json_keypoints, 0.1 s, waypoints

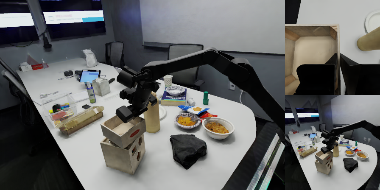R 511 215 213, 47 5 -88, 11 -99 0, 3. Camera 34 534 575, 71 -56 -42, -65 -75 -10
{"arm": {"points": [455.1, 209.0, 319.5, 509.7, 226.5, 213.4, 512.2, 203.5, 213.4]}}

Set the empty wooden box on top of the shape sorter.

{"arm": {"points": [467.5, 209.1, 312.5, 523.0, 225.4, 206.9, 525.1, 205.5, 206.8]}}
